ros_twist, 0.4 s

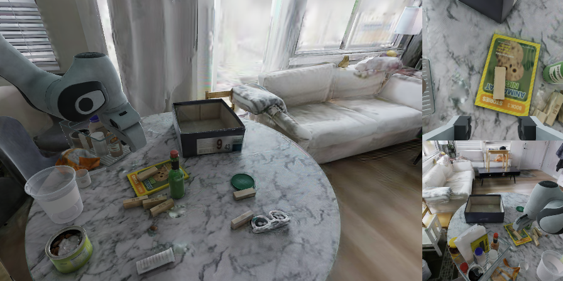R 539 16 160, 15 -3 -99, -12 -99 1, 41. Camera 216 -516 568, 69 46 -56, 57 -82 3

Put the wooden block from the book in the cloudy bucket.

twist: {linear: {x: -0.004, y: -0.013, z: -0.089}, angular: {x: -0.01, y: -0.05, z: -0.07}}
gripper: {position: 0.042}
